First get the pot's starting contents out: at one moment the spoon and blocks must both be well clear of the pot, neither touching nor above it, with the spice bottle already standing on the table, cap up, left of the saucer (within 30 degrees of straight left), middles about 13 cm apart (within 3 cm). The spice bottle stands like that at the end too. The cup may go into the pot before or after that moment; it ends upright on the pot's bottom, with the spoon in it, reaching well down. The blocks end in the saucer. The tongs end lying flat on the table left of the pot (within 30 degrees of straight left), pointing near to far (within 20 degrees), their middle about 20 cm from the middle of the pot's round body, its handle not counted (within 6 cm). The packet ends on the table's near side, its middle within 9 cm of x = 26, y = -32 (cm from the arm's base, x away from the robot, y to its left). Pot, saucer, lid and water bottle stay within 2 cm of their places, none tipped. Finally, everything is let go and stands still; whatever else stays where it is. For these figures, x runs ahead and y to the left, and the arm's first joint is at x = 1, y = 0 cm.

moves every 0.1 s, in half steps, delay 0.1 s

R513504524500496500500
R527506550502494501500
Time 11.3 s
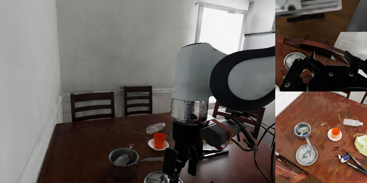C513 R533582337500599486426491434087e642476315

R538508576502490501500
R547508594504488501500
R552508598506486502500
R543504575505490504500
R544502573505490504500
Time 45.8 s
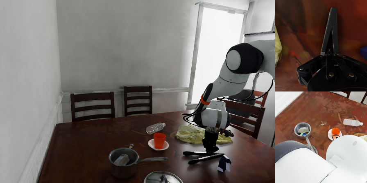C513 R616648466500600499522499402000e605496389

R501416496
R501426492501500498540
R500446487501502496540
R501468481499502496540
R503484475498502495540
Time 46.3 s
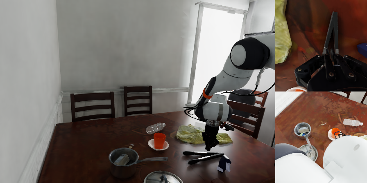C513 R616639469498600500523501403016e606492385

R504488476498502495540
R506488479500502494540
R505486481500502494537
R505486481500502494528
R505486481500502494519
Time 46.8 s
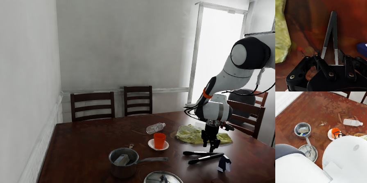C513 R615639468498600500523500403061e606492385

R504486482500502494509
R504486482500502494500
R504486484
R502486488
R504488489
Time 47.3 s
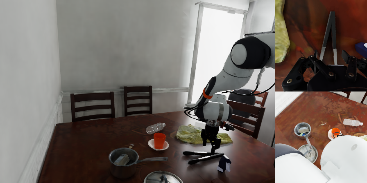C513 R616638467499600499523499403075e606492384

R504488489
R502488488
R502488490
R502506490
R502520490
R503526491
R501534496
R502536501
R501536503
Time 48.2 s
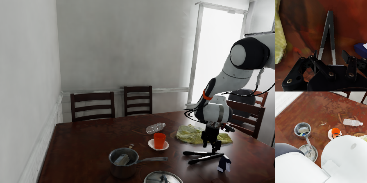C513 R616641466500600498523498403075e605492385

R501530504
R502526507
R503524510
R502524511
R502524511
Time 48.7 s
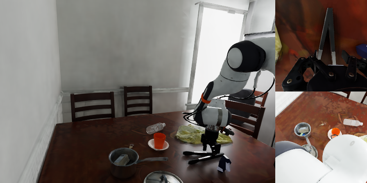C513 R616646465501600498522498402075e604495387

R502520511
R502516513
R502510513
R502506513
R502506513
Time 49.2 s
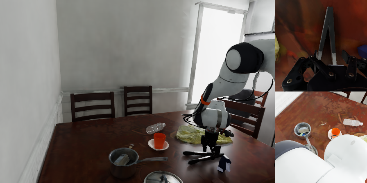C513 R616648464501600498522498402075e604496388

R502506513
R502506511
R502506511
R502506511
R500506511
R500506511
R501506509
R501504509
R501504509
R502504507
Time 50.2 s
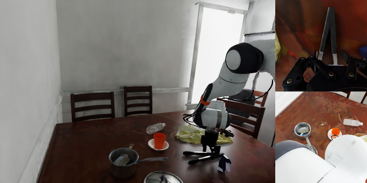C513 R616648465501600499522499402075e604496389

R500504506
R501502504
R501502504
hold
hold
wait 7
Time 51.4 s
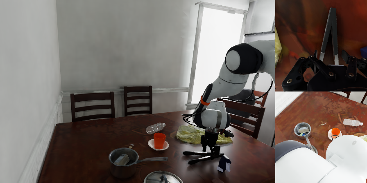C513 R616648466500600500522500402075e605497389

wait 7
R500500500500500500460
R500500500500500500460
R500500500500500500460
R500500500500500500460
R500500500500500500460
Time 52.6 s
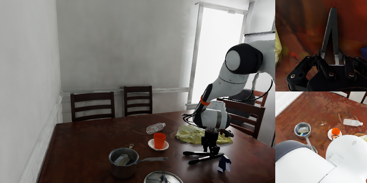C513 R616648466500600500522500402053e605497389

R501500498500500500460
R501500498500500500460
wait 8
R501470498
R501442498
R483398489500504500490
R463360478498508499490
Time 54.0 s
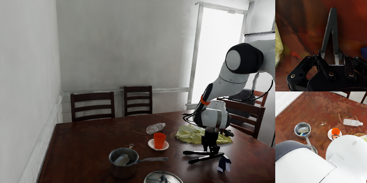C513 R616647467500600501522501402053e605495388

R431342456497514501490
R437376450496514501490
R428382435496516501490
R421396425494520500490
R406396419494524498490
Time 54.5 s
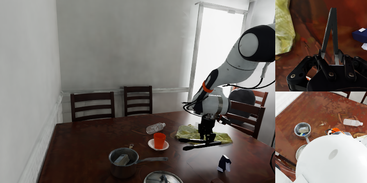C513 R606626465499600502516502401053e606485374

R400410419496522499490
R403426422496520499490
R415442424496520499490
R443460439496516499490
R445472442497516497490
